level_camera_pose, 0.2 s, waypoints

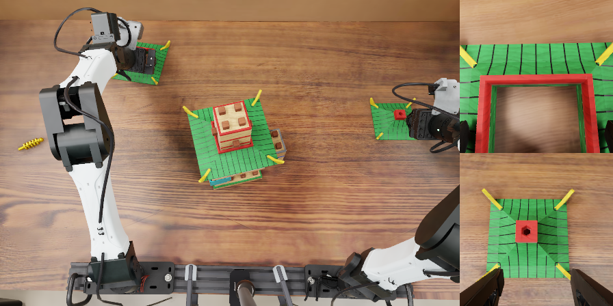R 453 732 369, 2 82 57, 100 -1 -2, 46. L -276 813 613, 11 80 58, 98 0 -19, 94. Camera 837, -1 93 36, 100 1 0
R613683342502582557600499498046 L431703403511580558598500481094

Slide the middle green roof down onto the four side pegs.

R612684342500581558600500500047 L431705403511581557598500482095
